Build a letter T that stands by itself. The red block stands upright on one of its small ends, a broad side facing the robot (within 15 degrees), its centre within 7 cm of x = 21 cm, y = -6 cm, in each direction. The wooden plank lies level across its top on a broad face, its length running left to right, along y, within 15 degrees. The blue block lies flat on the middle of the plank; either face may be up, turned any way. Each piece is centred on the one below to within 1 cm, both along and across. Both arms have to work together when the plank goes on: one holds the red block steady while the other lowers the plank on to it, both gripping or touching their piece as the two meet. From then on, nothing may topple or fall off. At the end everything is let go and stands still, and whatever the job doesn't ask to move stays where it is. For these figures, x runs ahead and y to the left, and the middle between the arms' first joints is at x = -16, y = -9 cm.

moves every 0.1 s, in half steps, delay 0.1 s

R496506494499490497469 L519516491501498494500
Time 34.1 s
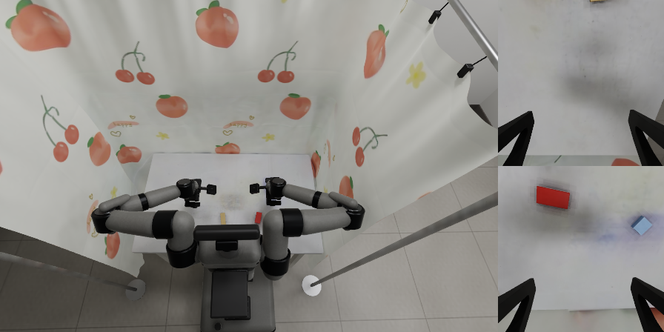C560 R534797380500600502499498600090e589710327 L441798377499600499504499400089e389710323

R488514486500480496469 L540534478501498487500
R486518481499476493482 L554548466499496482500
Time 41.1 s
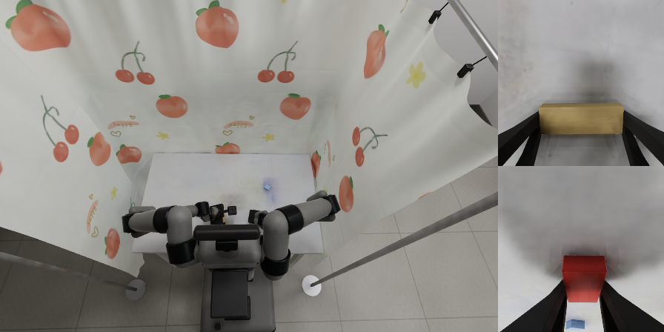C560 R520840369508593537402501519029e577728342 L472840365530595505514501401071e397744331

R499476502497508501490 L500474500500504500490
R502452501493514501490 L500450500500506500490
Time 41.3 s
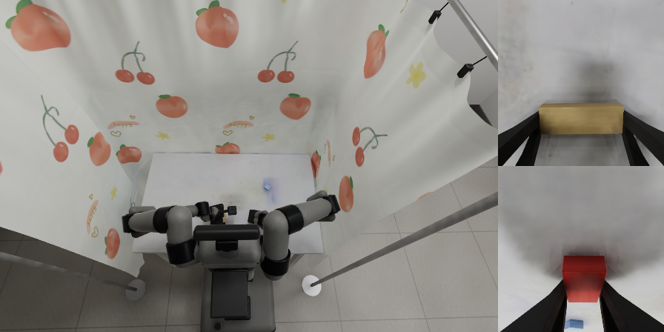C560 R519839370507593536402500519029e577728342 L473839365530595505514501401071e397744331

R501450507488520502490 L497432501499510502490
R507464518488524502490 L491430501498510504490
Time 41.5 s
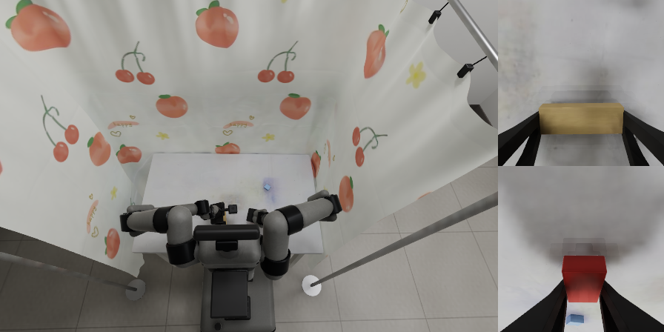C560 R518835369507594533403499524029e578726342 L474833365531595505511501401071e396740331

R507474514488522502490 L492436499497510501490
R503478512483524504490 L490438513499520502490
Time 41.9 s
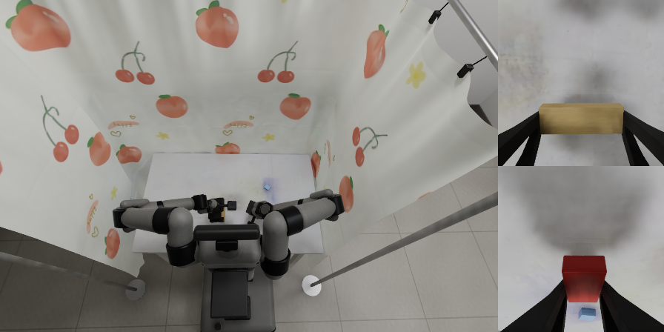C560 R518829374509597523409499541029e579723341 L473820366531595499499499400071e394730332

R499490506488520503490 L491476531502524501490
R499490506482528507490 L492486529497534501490
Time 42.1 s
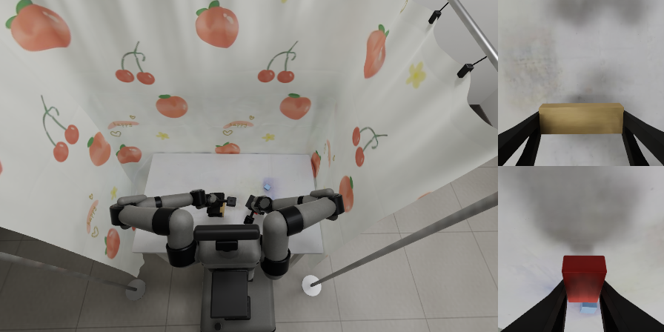C560 R518827377509598520412499547029e579723341 L473816369531595498491501400071e394725333

R497482527483534510490 L483490549503536503490e513468521
R502486527483534510490 L491494553502538501490
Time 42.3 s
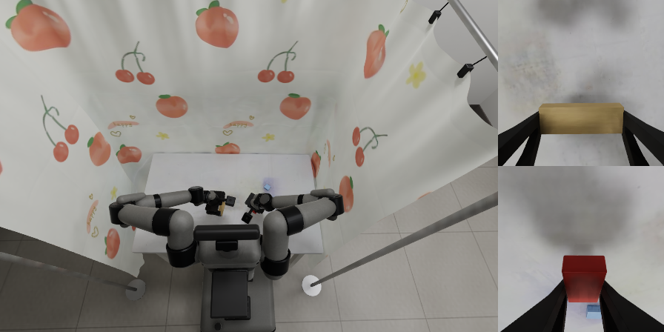C560 R517826379507599513417498556029e580723342 L471815373530595493479500402071e394722334

R503494519481534509490 L492498549499540502490
R504494517481534509490 L490500548501540503490
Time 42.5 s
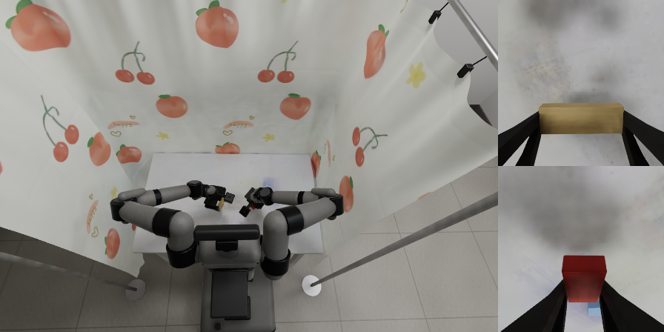C560 R516824382503600507424498565029e580724342 L471814377529595489465500406071e396720336

R500494520484536513490 L492498553502540501490
R498496519486536513490 L492496553502538501490
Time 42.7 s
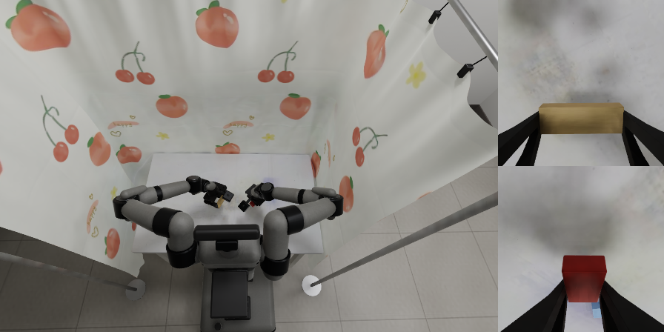C560 R515822385499600501432498574029e580725342 L470815382527595485452500412071e398721339

R499498517486536513490 L493498551501538503490
R497498516487536516490 L494498550499540502490
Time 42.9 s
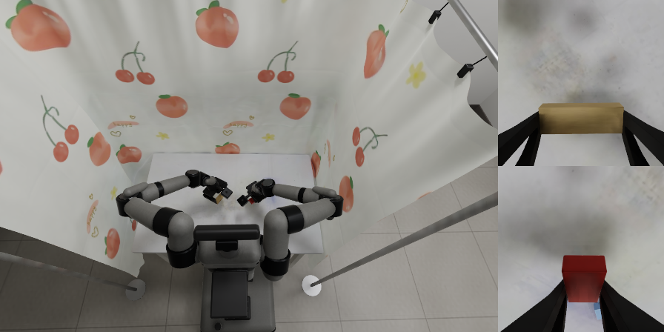C560 R514822387494600497442499581029e580726342 L469815387525595482441500420072e400722341

R495500517488536517490 L495498552500540500490
R496502515489534515490 L494500550500540500490
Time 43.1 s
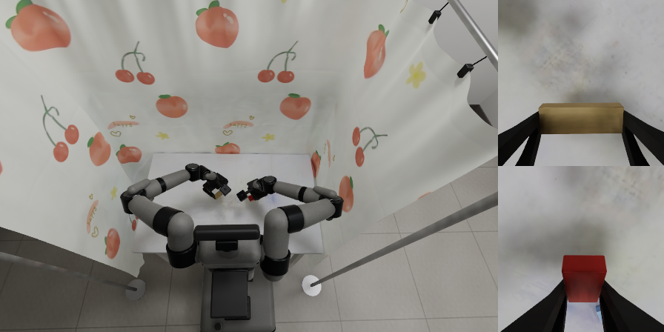C560 R513821390487599494452499588029e580728342 L468814393522595479430500429072e403724345

R494504513491534516490 L493506543499538502490
R492502514492536518490 L494506543499538502490
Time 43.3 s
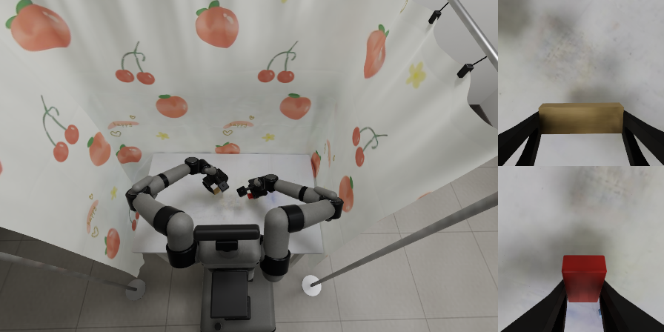C560 R512821392481598493463499593029e581730342 L467813398518595476420500440072e406726348

R493504512492536518490 L500502526500524500490
R493506510492536518490 L504502506498508499490
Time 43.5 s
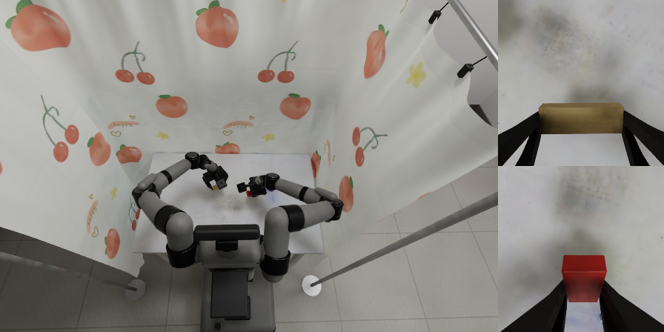C560 R510820394473596494475499597029e581732341 L467814403515595474414500449072e409728351

R490508509495536517490 L502502496
R491508507497534518490 L495504496
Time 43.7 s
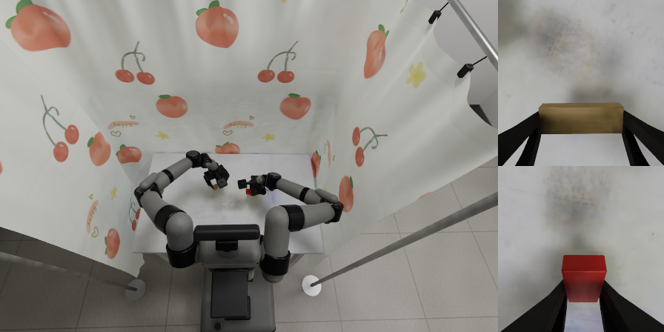C560 R509820396466594497488499599028e582734340 L467814403515595474413501451072e411729352

R486508503497534518490 L496502498
R485506504498534519490 L496502498
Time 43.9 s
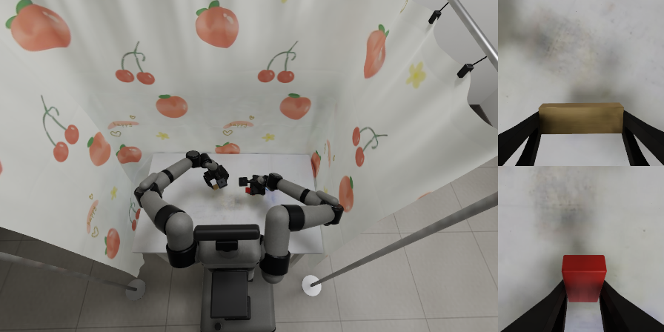C560 R508821398460592501500499600028e582737339 L467814403515595474413500451072e411729352

R483506504500534520490 L496502498
R486508503500534520490
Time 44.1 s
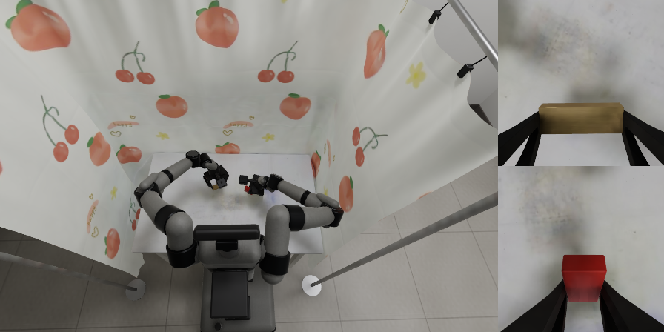C560 R506821399454588507512498599028e583740338 L467814403515595473413500451072e411729352

R485510500501534518490
R485512500501534518490
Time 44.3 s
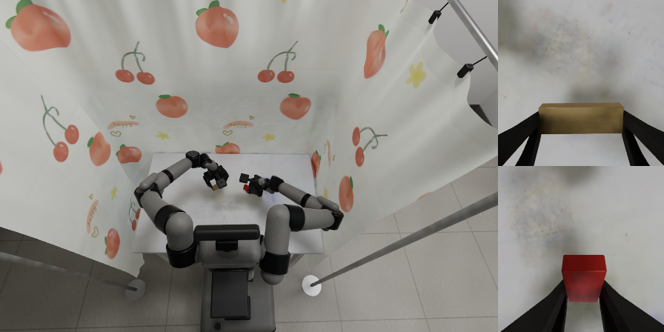C560 R505822401449585515525498597028e583743336 L467814402515595473413500451072e411729352

R483510499503532519490
R485510500506532518490
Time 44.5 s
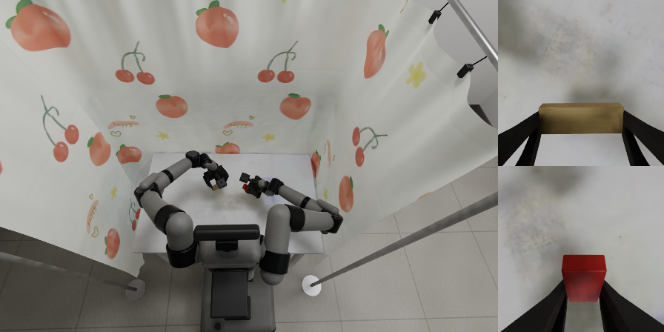C560 R504823402446581523537498593028e583747333 L467814402515595473413500451072e411729352

R480506500506532518490
R480506502507534518490
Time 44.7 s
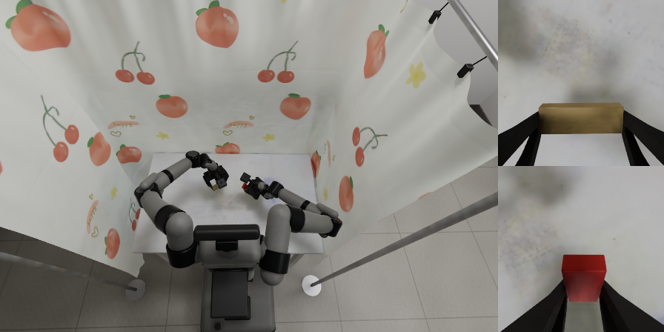C560 R503824402445578531548498588028e583750331 L467814402515595473413500451072e411729352

R479506504509534519490
R475504502509532519490
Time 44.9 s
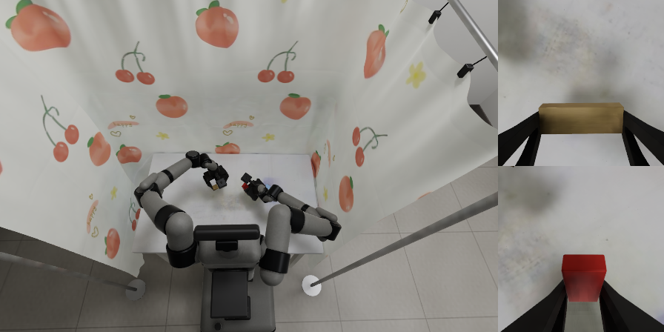C560 R502824404446573541558498581028e583754328 L467814403515595473413500451072e411729352

R477506503510532517490
R476504505510532517490
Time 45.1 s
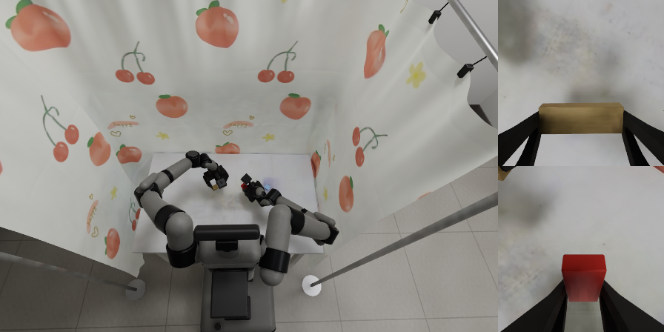C560 R500825405447568551568498574028e581759326 L467814403515595473413500451072e411729352

R476504505511530515490
R478504506512530514490e459572450
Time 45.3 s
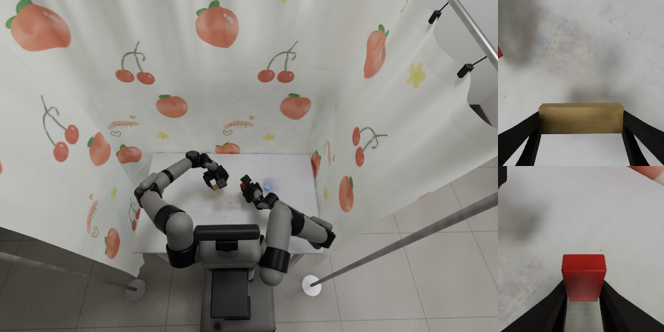C560 R498826405450563559576498565028e579764323 L467814403515595473413500451072e411729352

R482506507514532513490e449578441
R479512498512530512490
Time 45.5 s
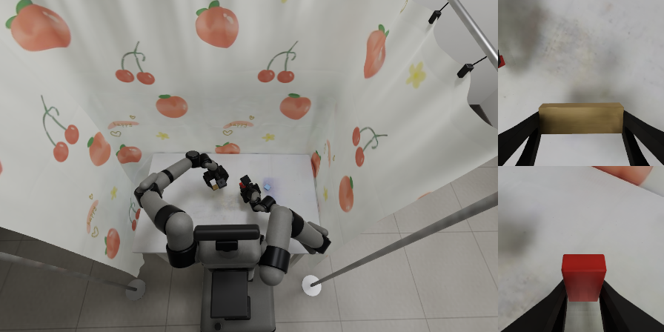C560 R498826408455558568583498556028e575771318 L467814403515595473413500451072e411729352

R476514494512528512490
R486512503513530510490e409578418
